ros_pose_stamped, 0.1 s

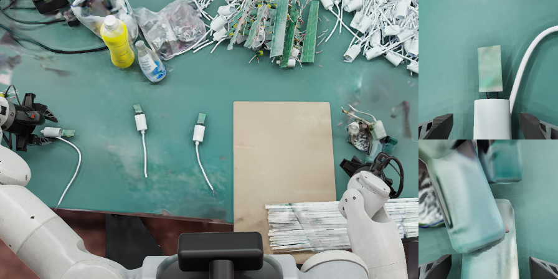R 314 -398 19, 47 -33 -82, -57 -82 0, 55. L 425 434 26, 4 -46 -89, -99 10 -10, 48. Camera -5 16 1353, 29 0 -96, 0 -100 0
right_pose: {position: {x: 0.3144, y: -0.3982, z: 0.0187}, orientation: {x: 0.911, y: -0.284, z: 0.285, w: 0.092}}
right_gripper: {position: 0.0549}
left_pose: {position: {x: 0.4253, y: 0.4344, z: 0.0263}, orientation: {x: 0.642, y: -0.729, z: 0.192, w: 0.142}}
left_gripper: {position: 0.0475}

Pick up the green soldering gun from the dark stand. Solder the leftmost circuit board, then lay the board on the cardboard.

right_pose: {position: {x: 0.3157, y: -0.3990, z: 0.0177}, orientation: {x: 0.912, y: -0.281, z: 0.286, w: 0.090}}
right_gripper: {position: 0.0119}
left_pose: {position: {x: 0.4222, y: 0.4355, z: 0.0233}, orientation: {x: 0.643, y: -0.729, z: 0.187, w: 0.143}}
left_gripper: {position: 0.0025}
